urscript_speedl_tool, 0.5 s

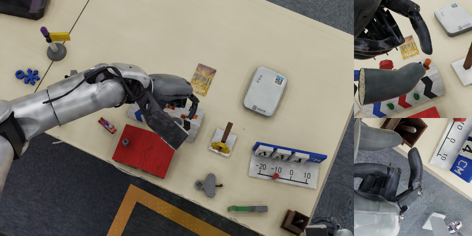R 309 1119 67, -63 65 43, 42 -18 89, 11, tips -37 153 33, -10 162 82, -19 121 31, -40 123 35, -59 115 34. L 18 1059 304, 18 88 -45, -86 -8 -51, 19, tips 45 -121 84, 40 -147 118, 16 -111 61, -1 -116 67, -23 -112 66. Camera 1228, 0 96 28, 100 0 0

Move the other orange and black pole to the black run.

speedl(in_tool([0.000, 0.000, 0.000, 0.00, 0.00, 0.00]), a=5) # right
rq_move(192) # right
set_thumb([0.000, 0.000, 0.000]) # right
set_index([0.000, 0.000, 0.000]) # right
set_middle([0.000, 0.000, 0.000]) # right
set_ring([0.000, 0.000, 0.000]) # right
set_little([0.000, 0.000, 0.000]) # right
speedl(in_tool([-0.035, -0.001, 0.010, -0.18, -0.60, 0.20]), a=5) # left
rq_move(186) # left
set_thumb([0.000, 0.000, 0.000]) # left
set_index([0.000, 0.000, 0.000]) # left
set_middle([0.000, 0.000, 0.000]) # left
set_ring([0.000, 0.000, 0.000]) # left
set_little([0.000, 0.000, 0.000]) # left
